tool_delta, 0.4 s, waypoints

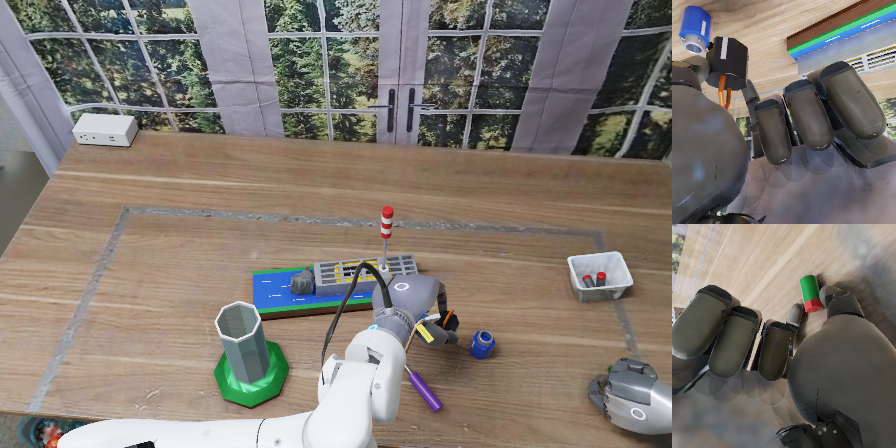R 479 867 380, 19 57 80, 97 0 -23, 24, tips -56 -145 231, -54 -178 230, -27 -144 133, -6 -146 124, 10 -148 125. L 175 752 426, 42 91 7, -17 0 98, 34, tips -64 142 223, -63 187 224, -29 150 123, -9 152 120, 9 156 115. Camera 878, 0 76 65, 100 0 0

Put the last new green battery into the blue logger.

R499500503499500500476t503495498i502505498r500500500l500500500 L500500500500500500466t500500500
